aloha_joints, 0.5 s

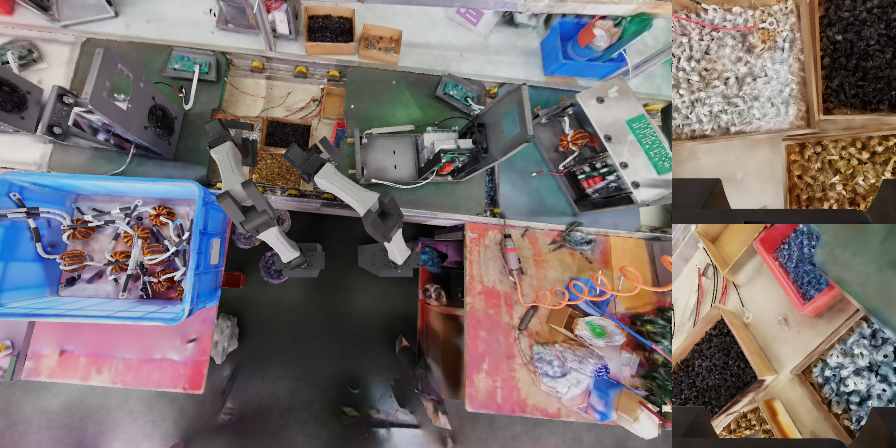R joints 50 125 105 -46 32 94, 379 166 80, 62 -7 -78, -62 -65 -44, 42. L joints 29 119 93 -45 13 34, 392 401 49, 39 -4 -92, -13 -99 -1, 40. Camera 40 84 898, 12 -4 -99, 0 -100 4
[0.512, 2.076, 1.631, -0.790, 0.230, 0.600, 0.54, 0.867, 2.190, 1.836, -0.798, 0.551, 1.633, 0.57]

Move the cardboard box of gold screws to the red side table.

[0.507, 2.059, 1.643, -0.811, 0.237, 0.598, 0.54, 0.867, 2.190, 1.836, -0.798, 0.551, 1.633, 0.57]
